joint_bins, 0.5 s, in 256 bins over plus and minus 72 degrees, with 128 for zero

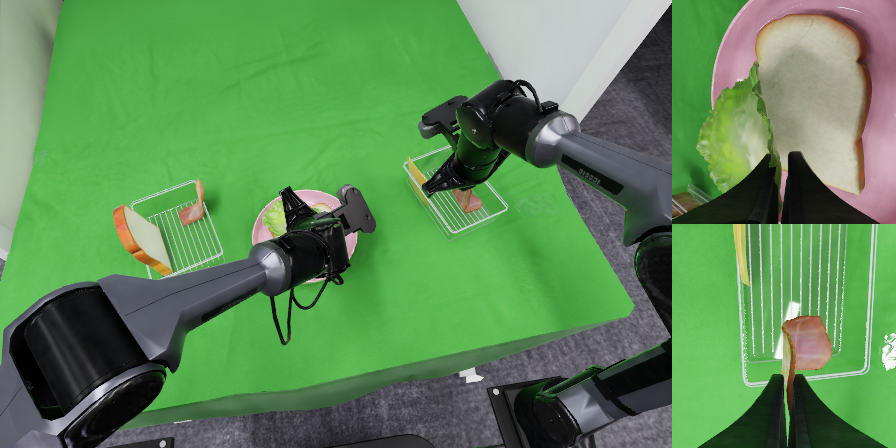R joints 14 98 -70 -19 58 5, 357 -280 156, 21 -19 -96, 26 -93 25, 4. L joints -55 118 -78 46 48 -19, 343 0 98, 58 8 -81, -74 -34 -57, 4. Camera 11 1 692, 49 -8 -87, -17 -99 0

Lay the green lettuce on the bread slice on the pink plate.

128 128 128 128 128 128 0 128 128 128 129 127 127 0
